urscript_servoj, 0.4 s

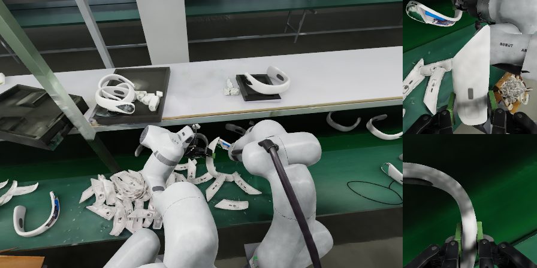R joints 18 28 -19 -132 14 186 17, 637 -333 83, 47 -15 -87, -45 -89 -9, 20. L joints 48 -47 -61 -143 -89 99 50, 412 -46 324, 11 -71 -69, -44 -66 61, 46. Camera -81 21 1073, 64 -4 -76, -10 -99 -3
servoj([0.3149, 0.4878, -0.3285, -2.2961, 0.2506, 3.2451, 0.3047]) # right
rq_move(197) # right
servoj([0.8412, -0.8217, -1.0619, -2.4903, -1.5495, 1.7327, 0.8763]) # left
rq_move(120) # left

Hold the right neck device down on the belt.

servoj([0.3143, 0.1934, -0.3010, -2.4644, 0.3046, 2.9961, 0.3720]) # right
rq_move(255) # right
servoj([0.8115, -0.9458, -1.0350, -2.4614, -1.4325, 1.7582, 0.6440]) # left
rq_move(236) # left
